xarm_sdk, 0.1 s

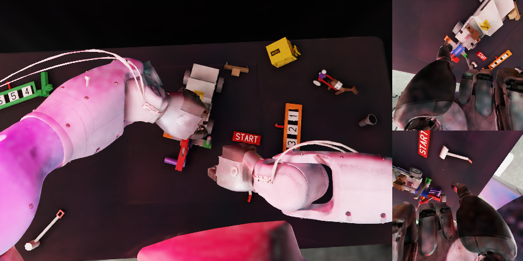R 298 -67 153, 19 -9 -98, -56 -82 -4, 28, tips -52 -70 199, -48 -106 199, -28 -75 101, -8 -76 93, 11 -84 84. L 433 31 168, 33 -10 -94, -36 -93 -2, 72, tips -58 54 198, -57 140 198, -28 79 97, -7 80 91, 12 87 82. Camera 240 24 946, 20 -2 -98, -11 -99 0
right.set_servo_cartesian([297.8, -66.6, 153.3, -177.7, -11.9, -34.8])
right.set_gripper_position(256)
right.move_thumb(-51.8, -69.8, 199.0)
right.move_index(-47.6, -106.1, 199.0)
right.move_middle(-28.2, -74.6, 100.9)
right.move_ring(-8.3, -75.7, 92.6)
right.move_little(11.3, -83.9, 83.7)
left.set_servo_cartesian([432.9, 30.6, 168.3, -178.8, -19.9, -21.4])
left.set_gripper_position(627)
left.move_thumb(-58.0, 54.2, 197.9)
left.move_index(-57.0, 140.4, 197.5)
left.move_middle(-27.6, 78.8, 96.6)
left.move_ring(-6.9, 80.2, 90.7)
left.move_little(12.4, 86.7, 82.2)

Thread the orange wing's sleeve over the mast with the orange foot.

right.set_servo_cartesian([298.9, -70.7, 151.2, -178.0, -11.5, -36.7])
right.set_gripper_position(267)
right.move_thumb(-51.5, -70.6, 198.7)
right.move_index(-47.5, -105.8, 198.9)
left.set_servo_cartesian([426.8, 35.1, 179.2, -178.8, -20.1, -21.2])
left.set_gripper_position(651)
left.move_thumb(-57.7, 55.0, 197.9)
left.move_index(-56.7, 139.8, 197.5)
left.move_middle(-27.8, 78.9, 96.4)
left.move_ring(-6.9, 80.1, 90.8)
